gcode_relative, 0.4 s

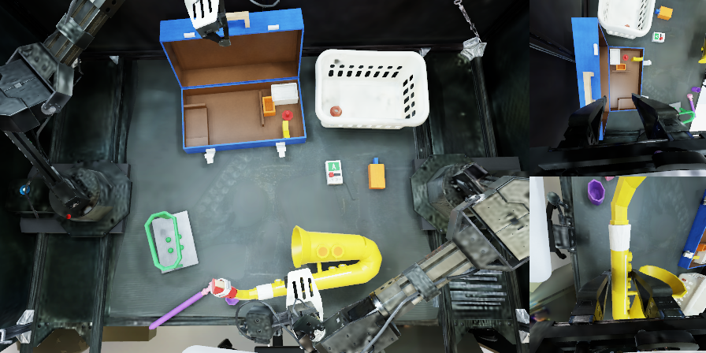R -214 -54 117, 28 18 -94, 94 13 31, 37. L 296 86 287, -5 -33 -94, -99 -14 10, 48. Camera -136 -5 860, 22 2 -98, -1 -100 -2

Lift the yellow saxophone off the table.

T1 G91 G1 X15.1 Y3.1 Z18.6 A4.4 B-10.0 C1.1 S0.0
T2 G91 G1 X-45.5 Y-16.4 Z6.0 A0.0 B11.6 C1.7 S48.6
